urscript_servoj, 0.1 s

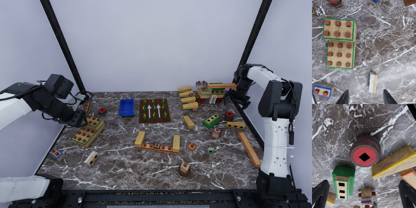R joints -4 132 124 -82 -2 39, 446 -441 97, 0 4 -100, -72 -70 -3, 85. L joints -18 65 67 -69 -1 0, 236 331 207, 39 -11 -91, -27 -96 0, 43. Camera -179 3 660, 76 1 -65, 0 -100 -1
servoj([-0.0684, 2.3037, 2.1556, -1.4234, -0.0295, 0.6839]) # right
rq_move(26) # right
servoj([-0.3107, 1.1262, 1.1681, -1.2006, -0.0097, -0.0014]) # left
rq_move(139) # left

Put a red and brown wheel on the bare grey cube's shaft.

servoj([-0.0653, 2.3167, 2.1539, -1.4118, 0.0066, 0.6876]) # right
rq_move(25) # right
rq_move(137) # left
